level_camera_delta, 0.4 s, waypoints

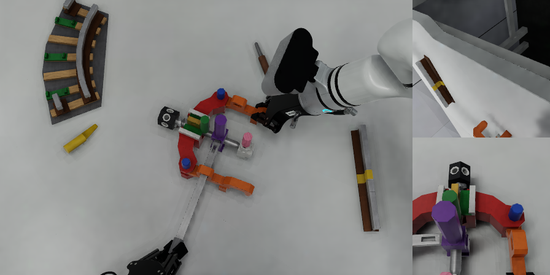R 95 753 332, -45 87 20, 39 0 92, 14. L -48 747 96, 64 37 68, -66 71 24, 16. Camera 790, 0 93 35, 100 0 0

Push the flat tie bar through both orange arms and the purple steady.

R500500500500500500486 L501500503500500500484
